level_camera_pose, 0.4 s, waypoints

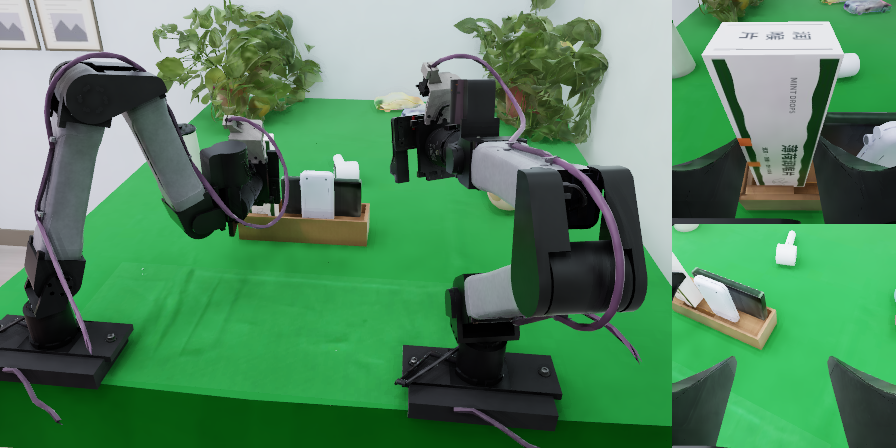R 134 370 873, -30 25 92, 95 -1 31, 86. L -152 461 1007, 12 0 99, 99 0 -12, 57. Camera 584, 0 49 87, 100 1 0
R534593468470525592595499531086 L462615502512500599599500488057

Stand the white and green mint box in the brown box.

R534593468470525592595499531087 L462616502513500599599499487087
